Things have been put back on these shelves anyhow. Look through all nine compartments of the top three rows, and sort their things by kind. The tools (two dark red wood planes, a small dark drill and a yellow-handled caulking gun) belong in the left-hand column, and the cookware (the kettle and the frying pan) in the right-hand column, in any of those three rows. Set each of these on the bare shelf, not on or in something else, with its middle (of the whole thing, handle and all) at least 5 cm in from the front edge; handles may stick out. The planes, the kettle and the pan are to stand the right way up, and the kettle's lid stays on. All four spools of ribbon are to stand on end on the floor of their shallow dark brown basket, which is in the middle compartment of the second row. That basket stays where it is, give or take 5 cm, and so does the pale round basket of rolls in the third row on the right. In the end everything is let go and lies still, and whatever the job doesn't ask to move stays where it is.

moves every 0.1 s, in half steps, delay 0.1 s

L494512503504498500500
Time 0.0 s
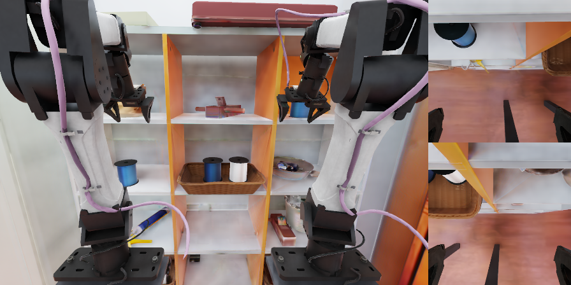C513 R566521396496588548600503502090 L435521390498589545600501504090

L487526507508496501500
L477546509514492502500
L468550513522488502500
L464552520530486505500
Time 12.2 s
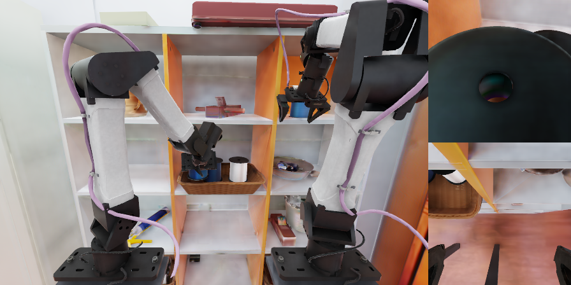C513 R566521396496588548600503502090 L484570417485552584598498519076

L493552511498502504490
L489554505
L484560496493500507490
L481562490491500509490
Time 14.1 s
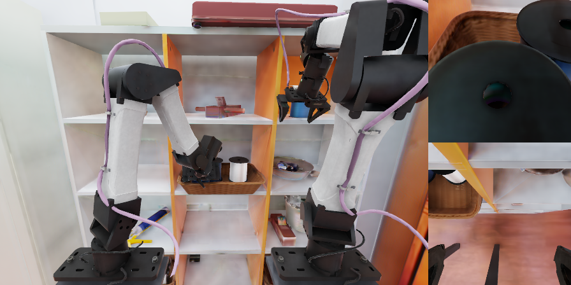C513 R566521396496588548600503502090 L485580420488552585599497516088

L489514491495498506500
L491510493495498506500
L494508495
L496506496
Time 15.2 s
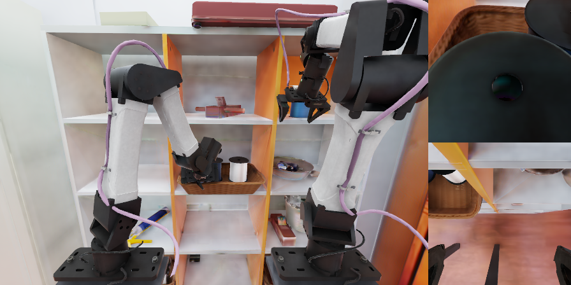C513 R566521396496588548600503502090 L484581419485553583598500517088

L500462434498504502500
L506446432500506500500
L506436430502508500500
L513408437504514498500
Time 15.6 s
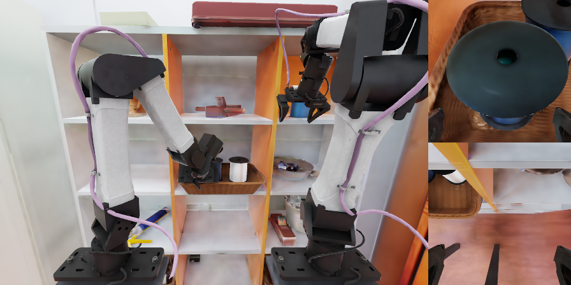C513 R566521396496588548600503502090 L484576409487555583599503513088

L517386442506518501500
L521372454506522501500
L528362467506526501500
L528356483508526503500
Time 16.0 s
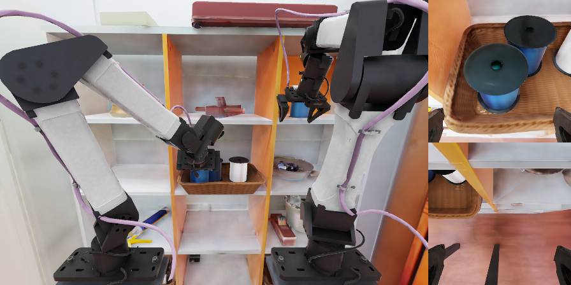C513 R566521396496588548600503502090 L487558400496551586600501504088

L525358489506528503500
L526360499506530503500
L526358505506532501500
L532364522506536501500
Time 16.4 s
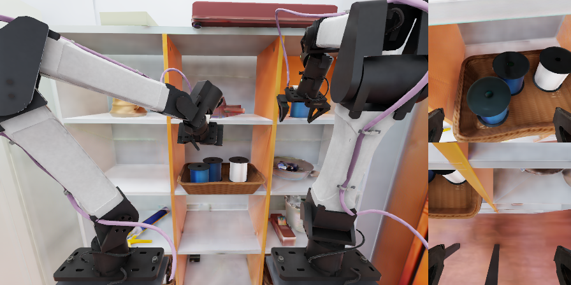C513 R566521396496588548600503502090 L490535400505547588600502494088

L534370536506538501500
L542378557506540501500
L548390572506544499500
L548404588506544497500
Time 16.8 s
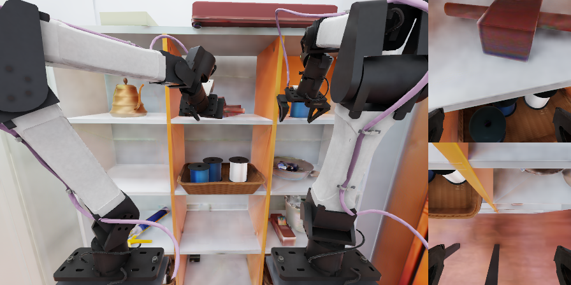C513 R566521396496588548600503502090 L492515408515544588598503482088

L548410594509544493500
L547426584511540491500
L547442564511538489500
L543452543511532489500
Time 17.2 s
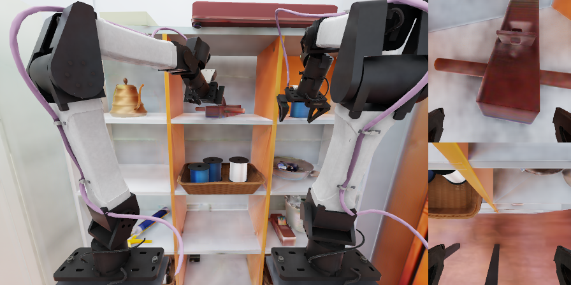C513 R566521396496588548600503502090 L495507425525545586596503471088

L538448535513528489500
L535446530515524488500
L529448527515520488500
L528450523515518490500
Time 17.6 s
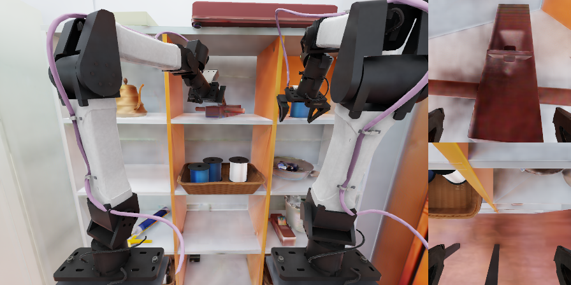C513 R566521396496588548600503502090 L497506430533546583593501462088

L526450523515516490500
L526448521515516490500
L524448521515514488500
L522450521515514490500
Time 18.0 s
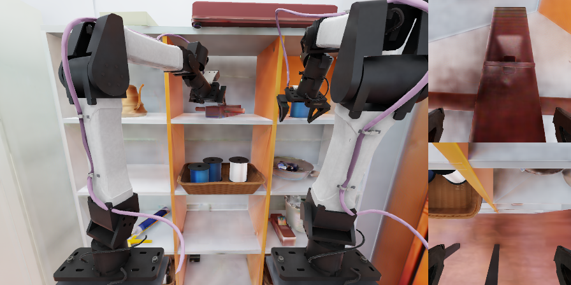C513 R566521396496588548600503502090 L499506434536546581591501459088

L520452516515512490500
L519452510515512490500
L519450506515510490500
L517450506515510490500
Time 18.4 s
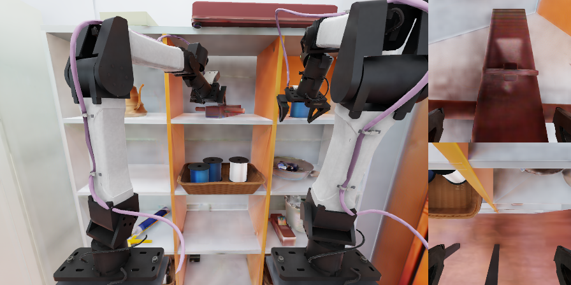C513 R566521396496588548600503502090 L499507435538546581591500458089

L517450506515508490500
L515452506515508490500
L513458506515508492500
L510468503511506493500
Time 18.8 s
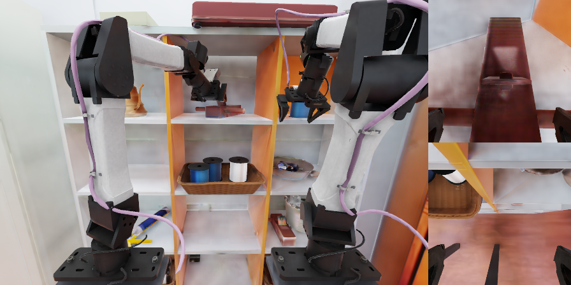C513 R566521396496588548600503502090 L500503436541542581590499456089

L506482501506504497500
L502490500
hold
hold
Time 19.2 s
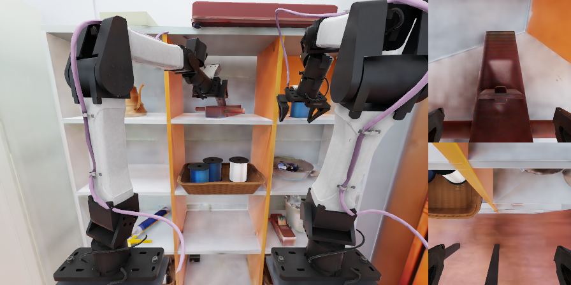C513 R566521396496588548600503502090 L502500436544538582588499453089

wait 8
L505514511491498505500
L514524522485498508500
L522542539477498511500
L529568544468500516500
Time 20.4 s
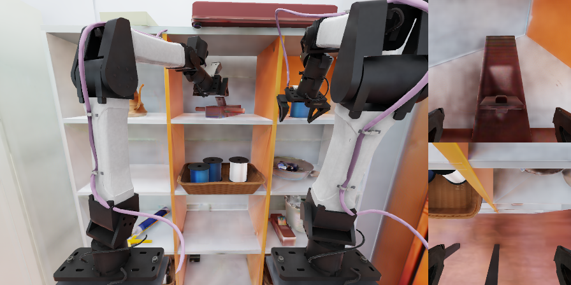C513 R566521396496588548600503502090 L503498439543539581588499453089

L528582541464498518500
L524584533464498520500
L518574520470498519500
L517562512474500515500
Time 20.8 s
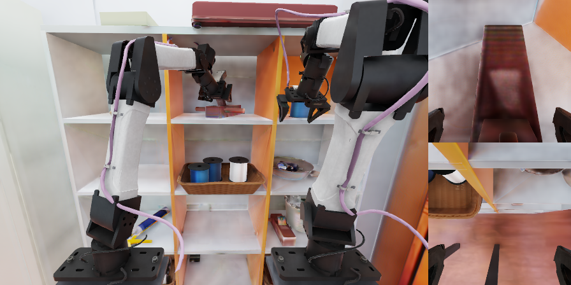C513 R566521396496588548600503502090 L507505448540551576589498454089

L514554504478500514500
L512546503481500510500
L508542497485500508500
L507536495487500507500
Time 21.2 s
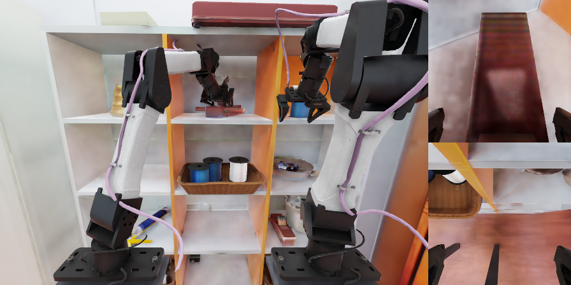C513 R566521396496588548600503502090 L508509451538558572589498454089

L505532493489500507500
L507526495491500505500
L509526495493500505500
L509526495493500505500
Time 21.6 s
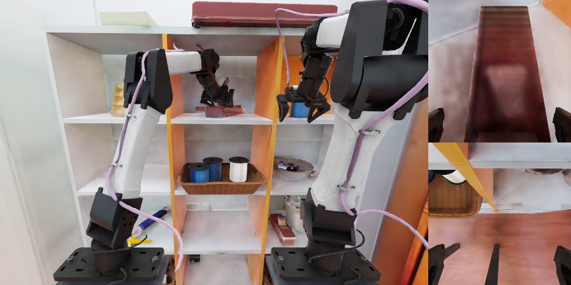C513 R566521396496588548600503502090 L508510450538560571589498454089

L506524497493500505500
L504522498496500504500
L500514500498498502460
L498502500500498500460
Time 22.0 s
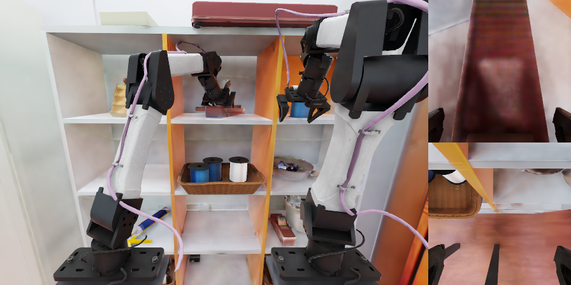C513 R566521396496588548600503502090 L509513450537562569589499454079

L498498500500500500460
L498498500500498500460
L498500500500498500460
L498498500500498500460
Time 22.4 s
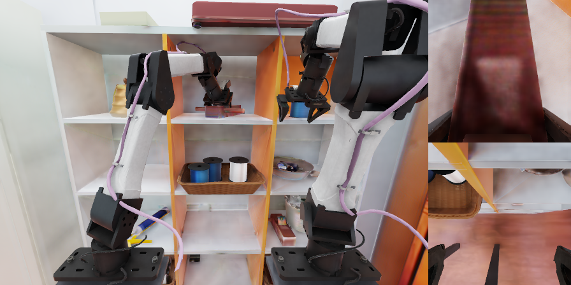C513 R566521396496588548600503502090 L509514450537562569589499454063

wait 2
L498490500
L498482500
L498466500
L498452500
L496456500
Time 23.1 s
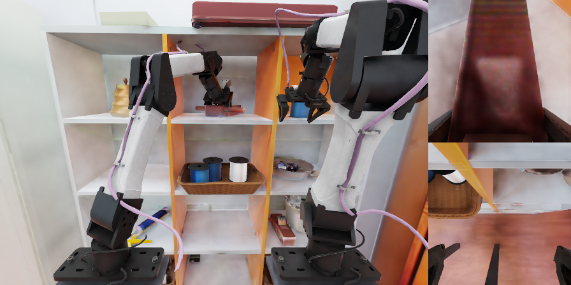C513 R566521396496588548600503502090 L509513450536564568589499454063

L496460498506500497490
L496464498508500497490
L496464498508500497490
L496464498508500497490
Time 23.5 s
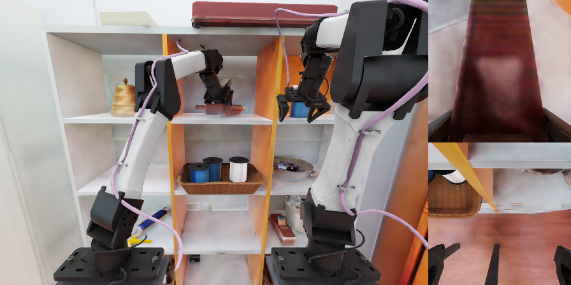C513 R566521396496588548600503502090 L509512450535566567589499454063

L496464498509500495490
L498466500509500495490
L500466502511500495490
L502468502511500495490
